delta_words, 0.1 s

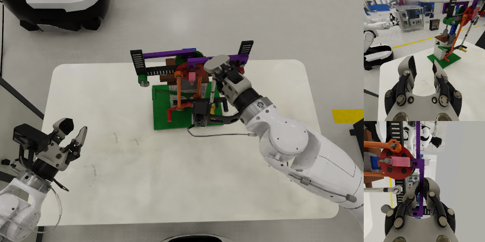R 72 530 375, -57 3 82, -4 -100 0, 10. L -269 637 256, 45 4 89, 89 0 -45, 40. Camera 897, 0 92 39, 100 0 0

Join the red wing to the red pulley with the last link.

R right 1 down 2 tipaway 0 close 10 L right 0 open 1
